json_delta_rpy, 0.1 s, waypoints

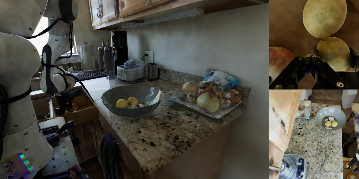R 157 447 -136, 1 1 -100, -70 -71 -1, 53. Camera 112 -474 348, 52 77 -36, 82 -57 -3

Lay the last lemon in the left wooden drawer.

{"arm": {"position": {"x": -5.7, "y": 4.0, "z": -5.8}, "rotation": {"roll": 1.0, "pitch": 0.1, "yaw": -0.1}, "grip": 0.81}}
